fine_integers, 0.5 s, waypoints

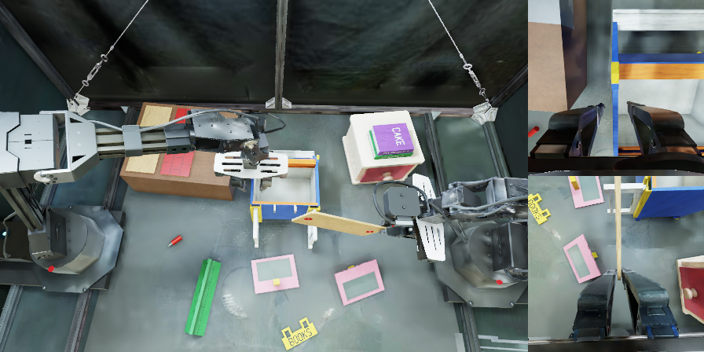R 30 -218 159, 1 50 -86, 100 0 1, 3. L 138 52 95, -1 0 -100, 0 -100 0, 27. Camera -154 8 792, 42 3 -91, 3 -100 -1
3017,-21783,15878,-19251,-19300,-5320,333,13758,5248,9541,31371,24,-92,2713

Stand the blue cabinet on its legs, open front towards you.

3017,-21783,15884,-19242,-19286,-5338,0,13735,5334,8863,31386,13,-59,2452
